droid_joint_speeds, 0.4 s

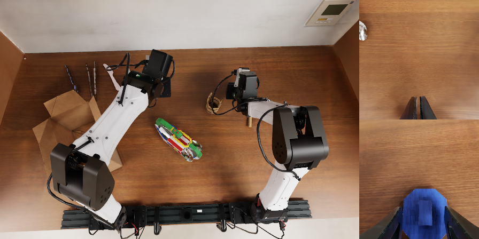R joints 3 120 64 13 5 5, 520 -235 32, 73 -4 -68, -7 -100 -1, 39. L joints -25 106 91 -46 -13 -21, 440 99 172, 51 1 -86, 1 -100 -1, 4. Camera 67 31 793, 36 -2 -93, -3 -100 0

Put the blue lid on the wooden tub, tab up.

[0.00, 0.05, 0.02, 0.02, 0.00, 0.00, 0.58, 0.00, 0.00, 0.00, -0.01, 0.00, 0.00, 0.96]
